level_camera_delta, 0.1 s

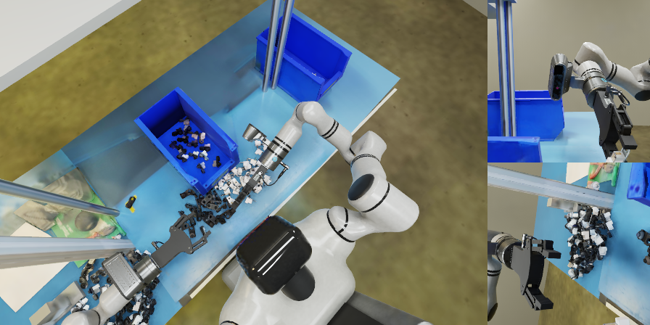R -19 694 112, -60 37 -71, 15 92 35, 41. L -124 665 46, 72 14 67, 68 0 -73, 62. Camera 907, 0 95 32, 100 0 0

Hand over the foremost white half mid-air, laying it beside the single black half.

R483477492484505510459 L500500500500500500501
